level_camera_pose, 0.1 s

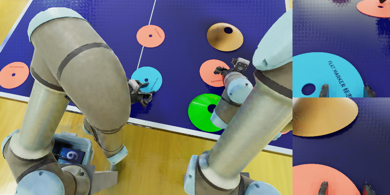R 378 742 433, 27 69 67, 91 3 -41, 45. L -2 744 343, 65 58 50, 59 3 -81, 45. Camera 756, -2 93 37, 100 2 0
R594686358527569567591503459045 L499686336565558550559503419045

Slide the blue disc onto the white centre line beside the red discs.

R590686359526569567592503462045 L499687337564558550560503420045
